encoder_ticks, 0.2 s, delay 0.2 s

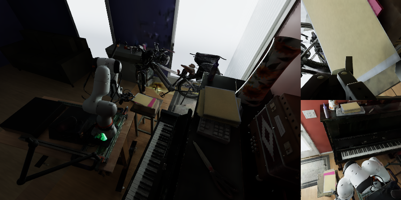R joints 92 37 10 -132 -104 120 74, 515 -50 2, 43 -71 -55, -29 47 -83, 53. Camera -556 -518 1102, 69 17 -70, 23 -97 0
3095,2469,2161,549,866,3413,2895,53

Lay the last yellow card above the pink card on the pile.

3125,2495,2152,560,859,3326,2923,40
